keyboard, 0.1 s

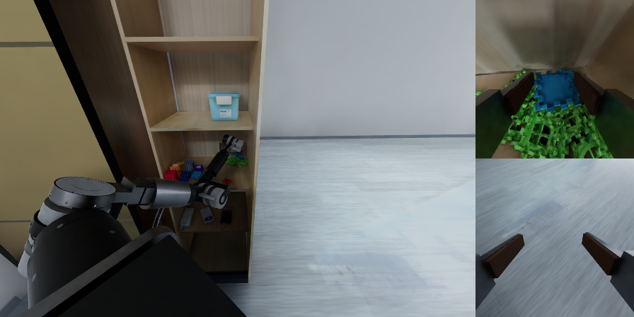R 779 794 118, 49 66 56, 75 0 -66, 74. L -28 525 1058, 14 65 75, 99 -7 -13, 49. Base. Head 40 29. Camera 584, 0 48 88, 100 1 0

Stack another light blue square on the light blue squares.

L> a8 f1 s11 k1 x18
